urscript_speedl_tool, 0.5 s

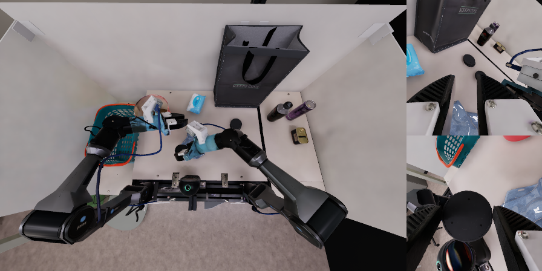R -87 508 81, -75 66 -6, 49 62 62, 73. L -87 458 208, 86 41 30, 48 -49 -73, 29. Camera 690, 0 96 28, 100 0 0

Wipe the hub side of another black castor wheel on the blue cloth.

speedl(in_tool([-0.089, 0.060, 0.027, -0.25, -0.26, -0.64]), a=5) # right
rq_move(106) # right
speedl(in_tool([-0.103, -0.030, 0.083, -0.09, -0.38, 0.16]), a=5) # left
rq_move(179) # left
